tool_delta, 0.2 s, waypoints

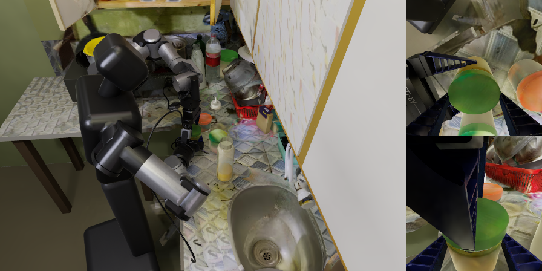R -54 940 981, 23 12 96, 97 0 -23, 72. L -54 900 978, 0 100 0, 38 0 92, 76. Camera 986, 0 69 72, 100 1 0

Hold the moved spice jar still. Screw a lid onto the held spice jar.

R501500500500500500496 L500500507500500535459
